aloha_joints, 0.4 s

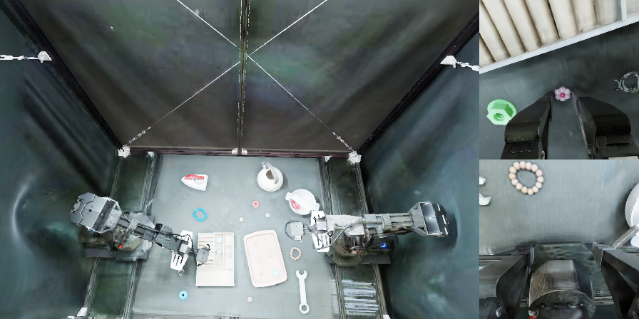R joints -1 -35 51 0 74 -1, -2 -310 133, 1 -1 -100, 100 2 1, 62. L joints -15 -1 49 0 42 -3, -62 229 12, 0 0 -100, -98 21 0, 18. Camera -221 12 1251, 44 -1 -90, 2 -100 2
[-0.261, -0.018, 0.849, 0.001, 0.741, -0.059, 0.29, -0.009, -0.611, 0.888, -0.007, 1.287, -0.011, 1.00]

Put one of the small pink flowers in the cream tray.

[-0.261, -0.090, 0.807, 0.000, 0.857, -0.059, 0.00, -0.009, -0.612, 0.888, -0.007, 1.287, -0.011, 1.00]
